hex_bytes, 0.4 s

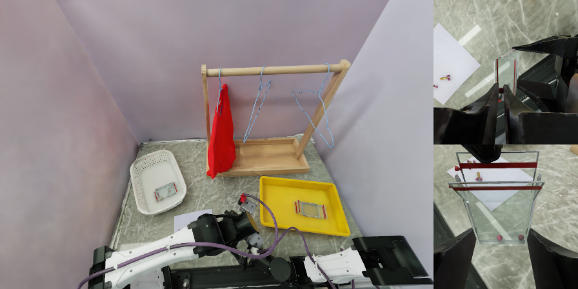R 56 784 163, -79 19 58, 59 -2 81, 66. L 31 689 176, 29 85 44, 81 2 -58, 5. Camera 893, -2 75 66, 100 3 0

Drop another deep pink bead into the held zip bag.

80080080080080080061180D7ED81580E8037ECFFF
